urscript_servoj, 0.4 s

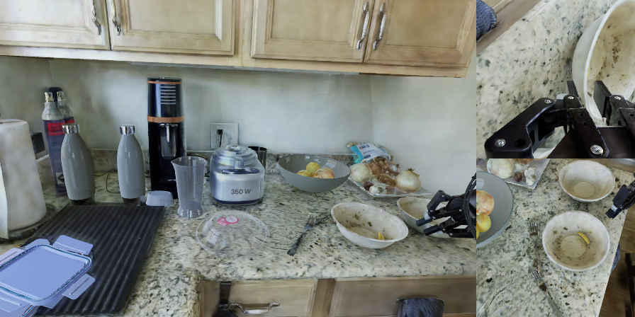R joints 28 12 -44 -154 108 136 -63, 432 -43 86, 53 43 -73, 57 46 68, 26. Camera 91 653 451, 87 -37 -32, -38 -92 4
servoj([0.4954, 0.2051, -0.7761, -2.6889, 1.8793, 2.3821, -1.1039])
rq_move(182)

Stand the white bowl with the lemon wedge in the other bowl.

servoj([0.5008, 0.2866, -0.7342, -2.6418, 1.9486, 2.3514, -1.1055])
rq_move(180)
